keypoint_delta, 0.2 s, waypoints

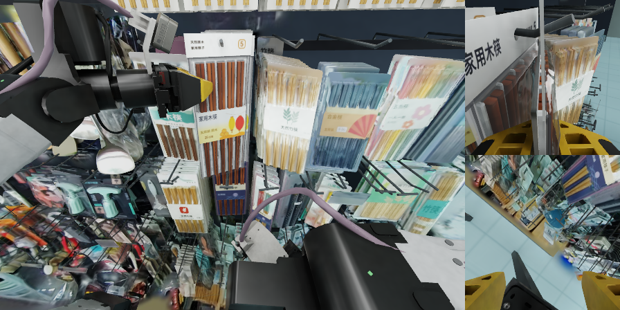R 77 397 144, -7 86 50, 74 -29 61, 55. L -51 99 335, 91 8 40, 41 -3 -91, 9. Camera 1365, -1 61 79, 100 1 0

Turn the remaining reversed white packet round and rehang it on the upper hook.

R500504498497504492504504498 L502499501493501514499499497
